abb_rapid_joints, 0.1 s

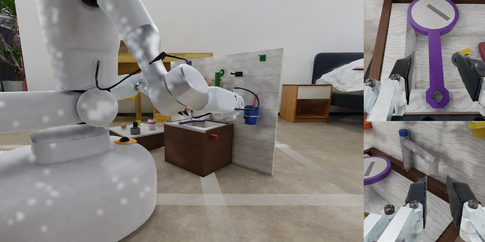R joints -43 60 4 78 27 -3 -30, 614 -94 293, 68 69 -26, 71 -70 0, 19. L joints 57 -77 9 -112 -46 36 -62, 488 66 281, 78 5 -63, 8 -100 1, 43. Camera -212 -768 448, 62 76 -18, 77 -63 0
T_ROB_R: MoveAbsJ [-43.3,59.8,4.0,77.5,26.7,-3.2,-29.9], vmax, fine, tool0;
T_ROB_R: g_MoveTo 18.6;
T_ROB_L: MoveAbsJ [57.1,-76.6,8.8,-112.4,-45.5,36.4,-62.5], vmax, fine, tool0;
T_ROB_L: g_MoveTo 43.4;

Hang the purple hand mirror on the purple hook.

T_ROB_R: g_MoveTo 18.4;
T_ROB_L: MoveAbsJ [56.2,-77.4,9.7,-110.6,-45.9,36.3,-63.6], vmax, fine, tool0;
T_ROB_L: g_MoveTo 42.3;
